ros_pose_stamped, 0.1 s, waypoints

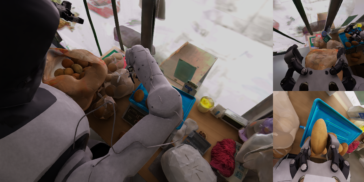R 528 -38 193, 26 -8 -96, 50 -84 20, 49. L 460 350 489, 79 -21 -57, -26 -97 1, 120. Camera 60 -326 958, 42 33 -85, 61 -79 0
right_pose: {position: {x: 0.5284, y: -0.0383, z: 0.1935}, orientation: {x: 0.953, y: 0.272, z: 0.115, w: 0.073}}
right_gripper: {position: 0.0486}
left_pose: {position: {x: 0.4602, y: 0.3496, z: 0.4890}, orientation: {x: 0.879, y: -0.113, z: 0.458, w: 0.063}}
left_gripper: {position: 0.1202}

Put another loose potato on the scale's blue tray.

right_pose: {position: {x: 0.5362, y: -0.0345, z: 0.1644}, orientation: {x: 0.951, y: 0.276, z: 0.116, w: 0.074}}
right_gripper: {position: 0.0071}
